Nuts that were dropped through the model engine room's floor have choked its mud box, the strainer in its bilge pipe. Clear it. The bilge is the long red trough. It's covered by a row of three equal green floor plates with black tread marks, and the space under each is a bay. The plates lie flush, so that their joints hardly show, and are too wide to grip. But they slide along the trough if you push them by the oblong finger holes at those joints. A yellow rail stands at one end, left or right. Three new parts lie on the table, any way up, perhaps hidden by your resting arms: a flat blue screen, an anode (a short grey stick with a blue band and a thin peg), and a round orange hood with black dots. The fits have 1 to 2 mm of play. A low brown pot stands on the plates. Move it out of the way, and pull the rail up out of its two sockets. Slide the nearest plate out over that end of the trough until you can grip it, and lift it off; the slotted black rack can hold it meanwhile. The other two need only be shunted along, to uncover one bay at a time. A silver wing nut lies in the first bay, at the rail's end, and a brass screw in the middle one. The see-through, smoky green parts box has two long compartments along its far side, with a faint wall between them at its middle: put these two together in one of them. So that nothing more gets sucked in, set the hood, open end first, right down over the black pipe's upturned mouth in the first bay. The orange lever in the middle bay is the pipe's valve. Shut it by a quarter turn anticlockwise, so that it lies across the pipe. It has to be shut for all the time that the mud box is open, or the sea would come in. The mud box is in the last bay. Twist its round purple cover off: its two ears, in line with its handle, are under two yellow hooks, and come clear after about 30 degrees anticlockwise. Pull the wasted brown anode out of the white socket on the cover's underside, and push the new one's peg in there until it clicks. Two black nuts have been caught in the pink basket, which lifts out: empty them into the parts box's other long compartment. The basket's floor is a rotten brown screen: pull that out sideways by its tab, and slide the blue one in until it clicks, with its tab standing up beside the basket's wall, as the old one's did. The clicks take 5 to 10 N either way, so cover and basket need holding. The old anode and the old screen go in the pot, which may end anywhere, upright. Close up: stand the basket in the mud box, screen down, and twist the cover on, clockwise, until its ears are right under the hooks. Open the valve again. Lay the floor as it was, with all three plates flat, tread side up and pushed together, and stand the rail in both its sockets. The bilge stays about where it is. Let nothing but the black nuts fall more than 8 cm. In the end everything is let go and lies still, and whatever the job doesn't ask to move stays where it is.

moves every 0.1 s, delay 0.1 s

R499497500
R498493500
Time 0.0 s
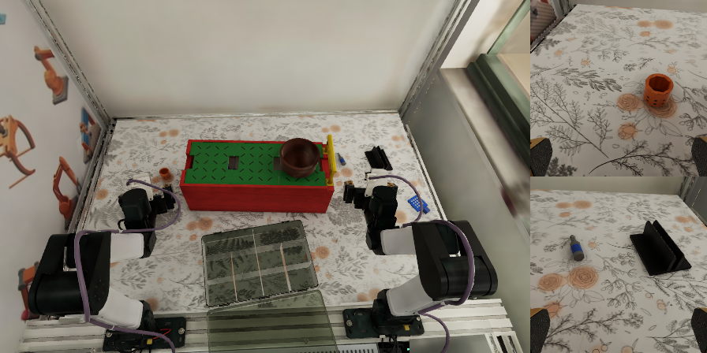C557 R583701381513538592599490490093 L413703376476543587597501525093

R495484500498499500500
R492473501499498501500
R489462504499497501500
R488460506499497501500
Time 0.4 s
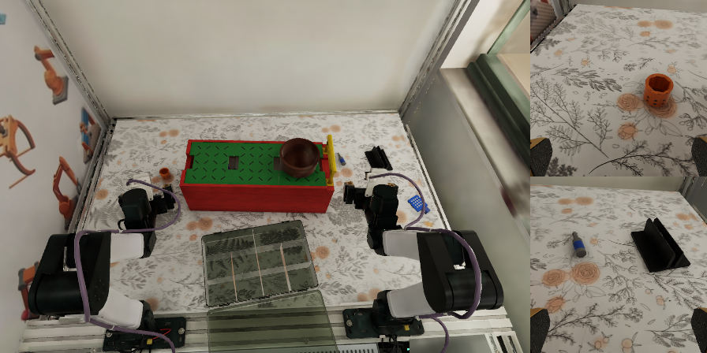C557 R581696380512539591599490492093 L413703376476543587597501525093

R486463503496497502500
R485466500494497502500
R485463499493497502500
R485460499493497502500
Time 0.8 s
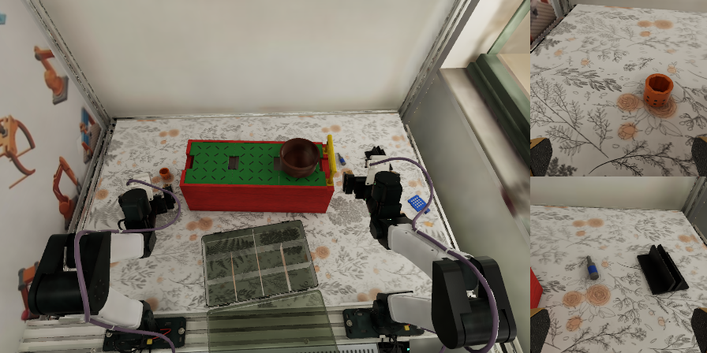C557 R578685382509541591599490495093 L413703376476543587597501525093

R485458498493497503500
R485458496493497503500
R483457495492497503500
R482456494492497503500
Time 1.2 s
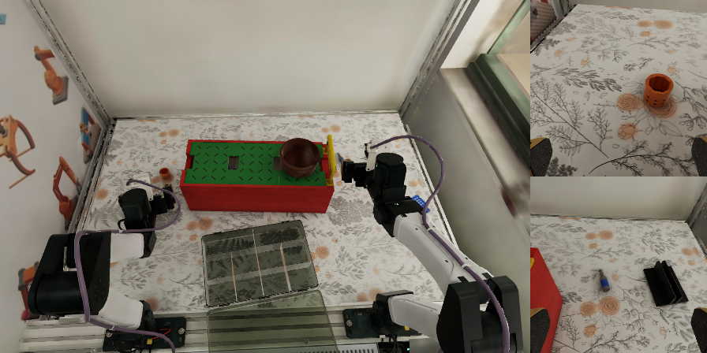C557 R573671383505546589600491499093 L413703376476543587597501525093

R475459494490495503500
R471465493488494503500
R464479493485493503500
R459493494481492502500
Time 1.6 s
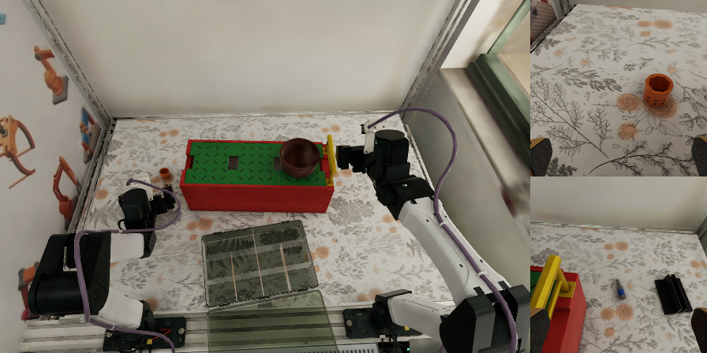C557 R564655384498551586599493507093 L413703376476543587597501525093

R467504493482494502500
R466506492482494501460
R464504491482494501460
R463500494484493502471
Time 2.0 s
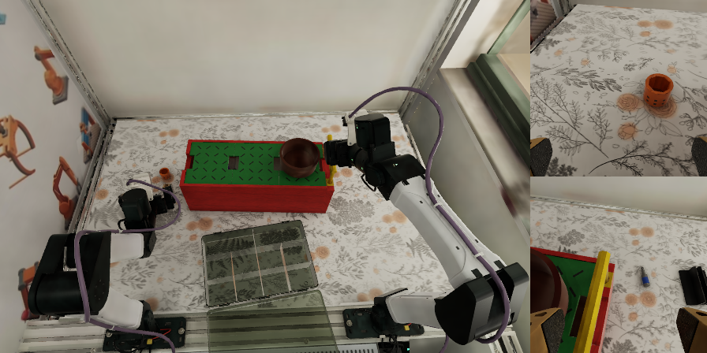C557 R553656383492564577599494515064 L413703376476543587597501525093

R461501494484493501491
R461504492483494501495
R467504492485495501500
R466506492485495500500
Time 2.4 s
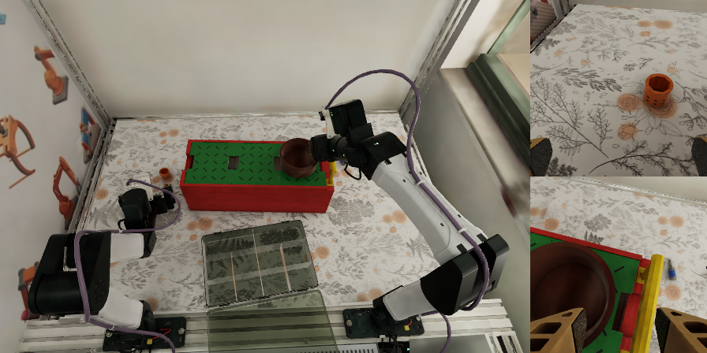C557 R540656383486573566597496525045 L413703376476543587597501525093

R465507491483494499500
R468504493486495499500
R467507491485495498500
R471509488485495497500
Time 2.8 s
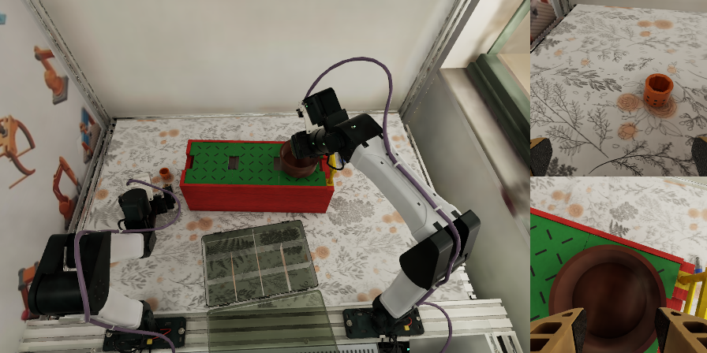C557 R527658383483582555595498532045 L413703376476543587597501525093

R475506490487496498500
R479509489487497497500
R484509489487498497500
R485508490488498497500
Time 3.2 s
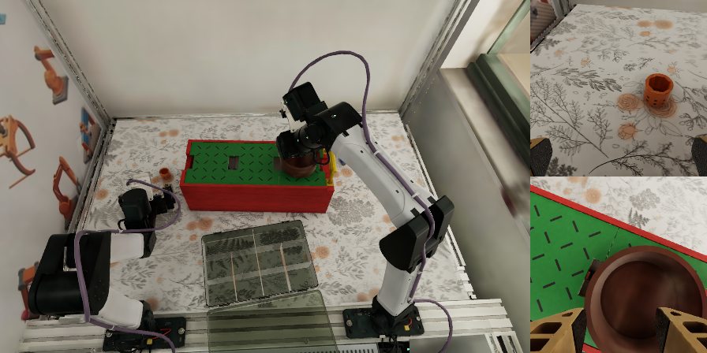C557 R520659383483586547593499537045 L413703376476543587597501525093

R488509490490498497500
R492510489490499497500
R493509489490499497500
R493509491490499497500
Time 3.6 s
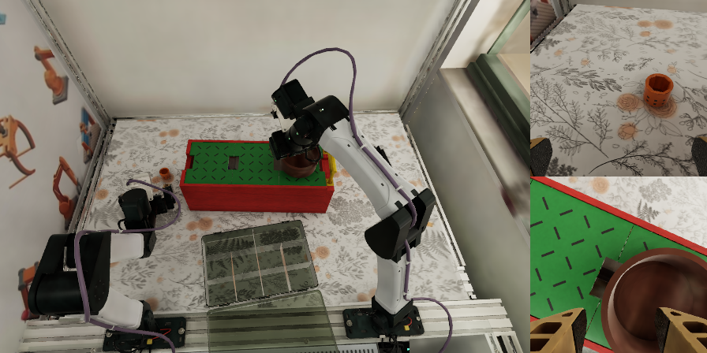C557 R516661383484590541592498539045 L413703376476543587597501525093

R493510491490499496500
R495510490491500497500
R498510489491500497500
R500509488491500497500
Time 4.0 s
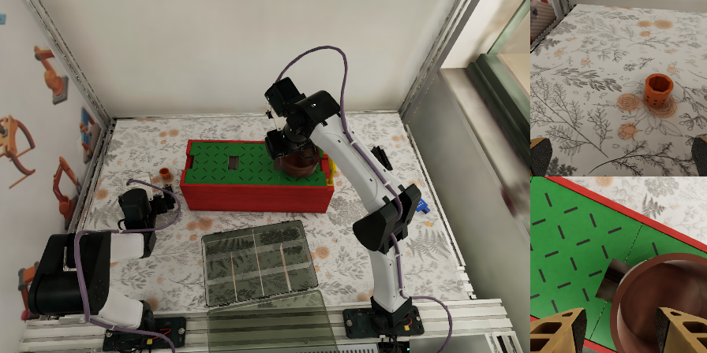C557 R514662383486592536592498540045 L413703376476543587597501525093

R500506490493500497500
R500506491494500498500
R500506491495500498500
R499505492495500499500
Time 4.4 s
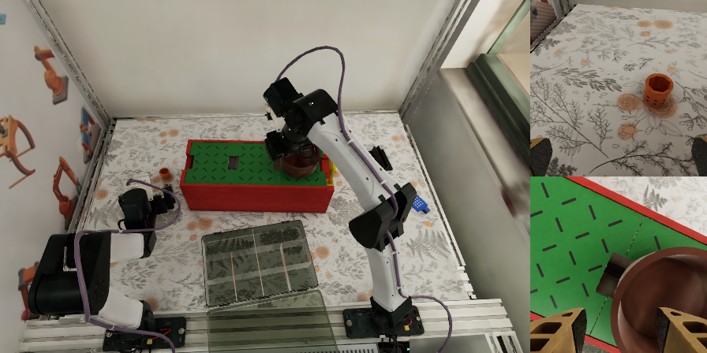C557 R514663382488593534592498540045 L413703376476543587597501525093

R499505492496500499500
R499505493496500499500
R499504493496500499500
R499504493496500499500
R499504493496500499500
R499504493496501499500
R499504493496500499500
R499504494496500499500
R499503495497500499500
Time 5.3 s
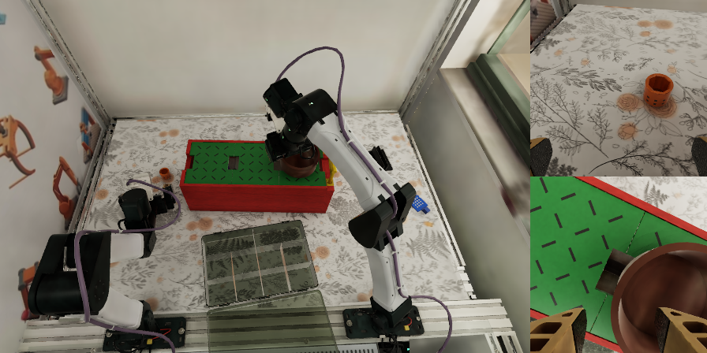C557 R515664382488594532592498540045 L413703376476543587597501525093

R498503495
R499503495
R498503495
R499503496
R499503496
R499503496
R499503496
R499503496
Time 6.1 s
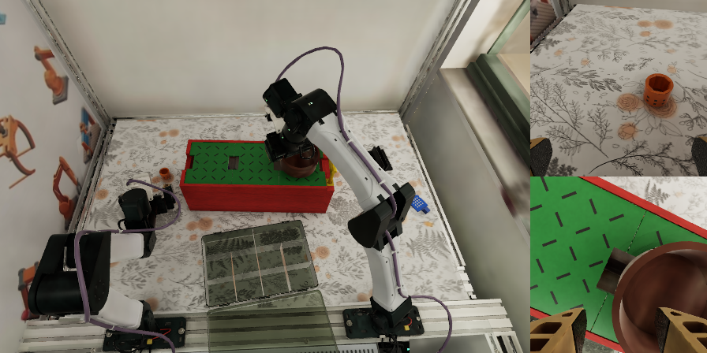C557 R514664382488594532592498540045 L413703376476543587597501525093

R499502496
R499502497
hold
hold
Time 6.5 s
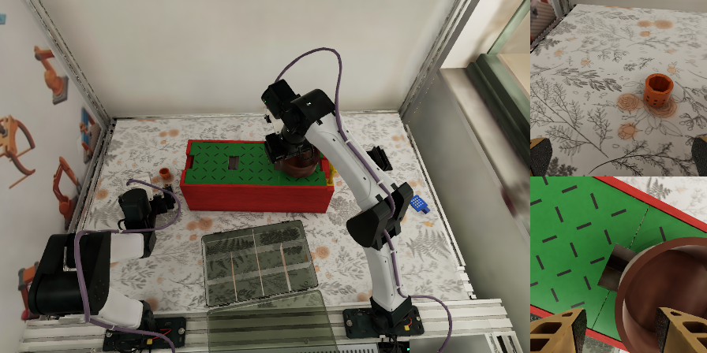C557 R514664381489595530592498540045 L413703376476543587597501525093

hold
R499505500
R498510501
R497513502
R496508503
R496502506504500503500
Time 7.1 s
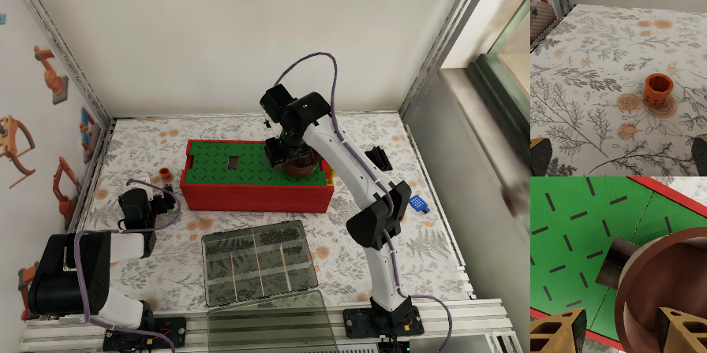C557 R514669380492596526592497540045 L413703376476543587597501525093

R496502506504500503500
R497502505504500503500
R497497505506500504500
R497495505506500504500
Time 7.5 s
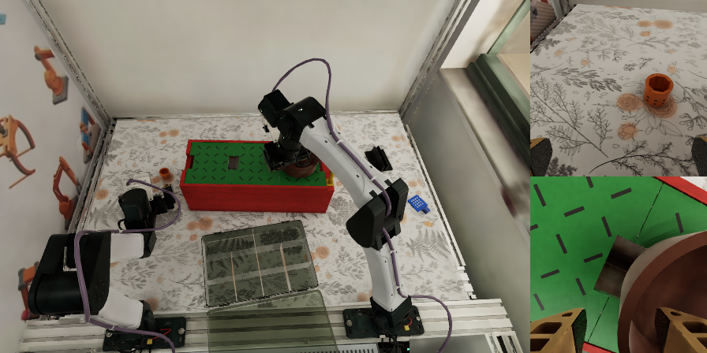C557 R514674380493597524591497540045 L413703376476543587597501525093

R498488504507500505500
R498482505508500505500
R498481504507500505500
R499481503507500505500
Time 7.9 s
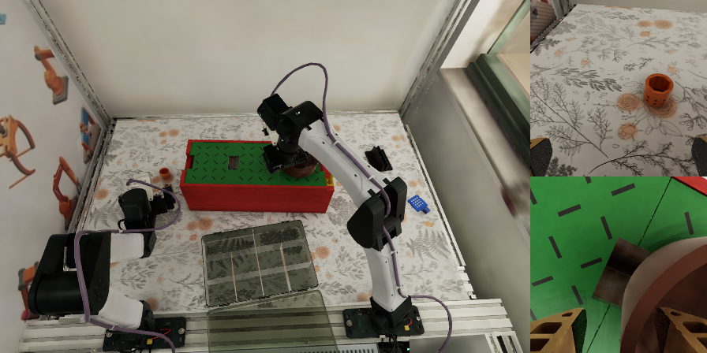C557 R514676380493597524591497540045 L413703376476543587597501525093

R499481503507500504500
R499481502507500504500
R500482502506500504500
R499482502506500504500
R499482502506500504500
R500482502506500504500
R500482502506500504500
R500482502506500504500
R500482502506500504500
R500482502506500504500
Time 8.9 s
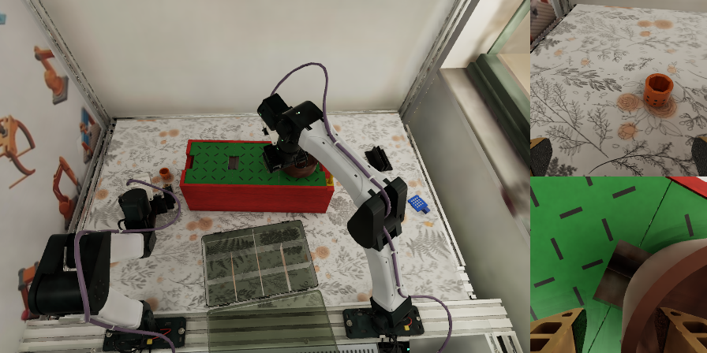C557 R514676380492597525591497540045 L413703376476543587597501525093

R500484502506500504500
R500489502504500503500
R499497502
R499502503
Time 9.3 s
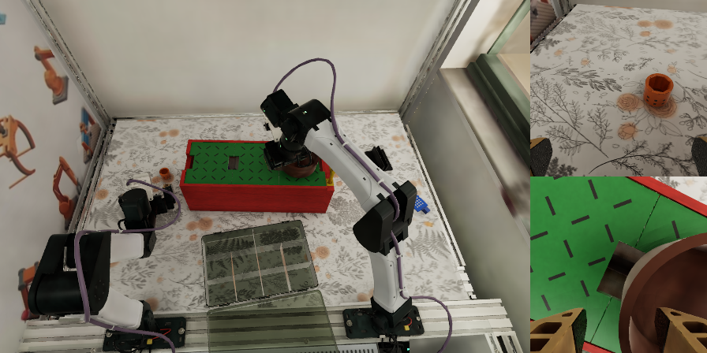C557 R514671380489595530592498540045 L413703376476543587597501525093

R500504503
R500504503
R500504503
R500504503
R500504502
R500504502
R500504502
R500504502
R500504502500500499460
R500503502500500499460
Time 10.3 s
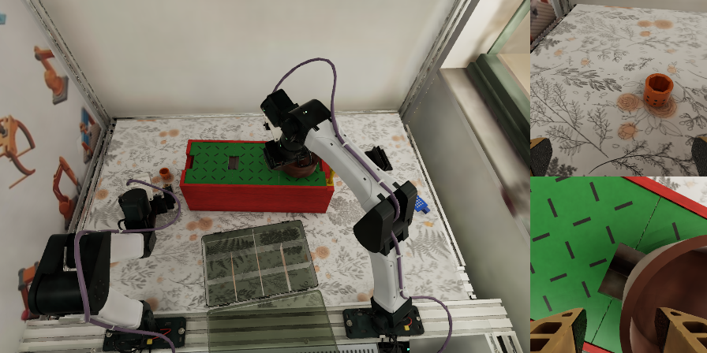C557 R513671380488595530592499540034 L413703376476543587597501525093

R500503502500500499477
R499503501499500500491
R499503501499500500491
R499503501499500500491
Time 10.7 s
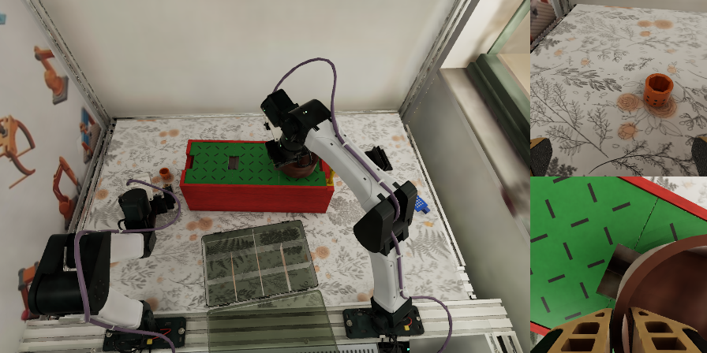C557 R514671381489595530592498540010 L413703376476543587597501525093

R499503501
R499503501
R499503501
R499503501
R499503501
R499503501
R499503501
R499503501
R499503501
R499503501
R499503501
R499502501
R499503501
R499503500
R499503500
R499499500500500500491
R499495499501500501491
R499485498504500502491
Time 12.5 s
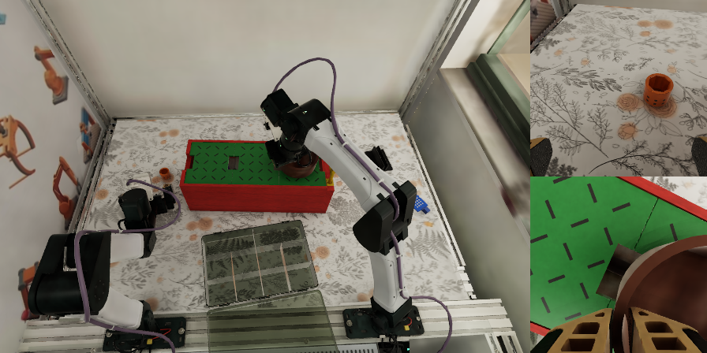C557 R514671381489595530592498540010 L413703376476543587597501525093

R499475497506500504491
R499461496509500506491
R500447494512500508491
R504435490514502509491
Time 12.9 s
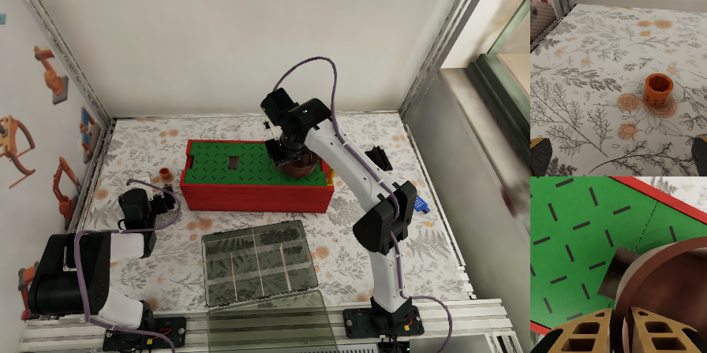C557 R512669381485594531592501540010 L413703376476543587597501525093

R513425488517503508491
R514432488516503506491
R527430484516507506491
R537432481515510505491
